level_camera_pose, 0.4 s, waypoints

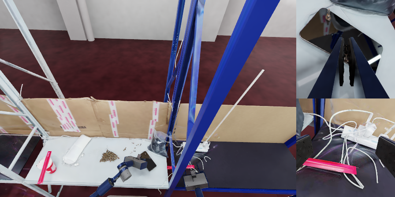R 349 1154 428, 2 37 93, 96 -27 9, 86. L -5 1223 494, 48 77 43, 86 -29 -42, 4. Camera 1281, 2 71 70, 100 -2 0
R587788357502537593596473509086 L499806373548577543586471458004

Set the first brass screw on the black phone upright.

L504805375560559555578475443000
